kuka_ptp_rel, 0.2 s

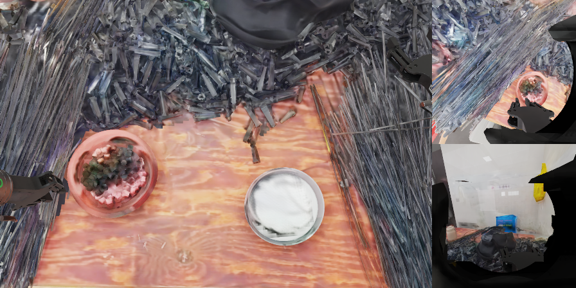R joints 12 120 -50 -87 -115 -58 120, 516 -314 250, 92 27 -29, 28 -96 -2, 62. L joints -17 -107 66 101 140 116 -211, 285 283 118, 12 -24 -96, 48 -84 27, 22. Camera 159 -5 908, 27 1 -96, 2 -100 0

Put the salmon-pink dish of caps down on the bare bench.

L: PTP_REL {A1 1.36, A2 -1.70, A3 0.70, A4 1.30, A5 1.55, A6 -1.13, A7 -1.77}
L: GRIP(22.3)
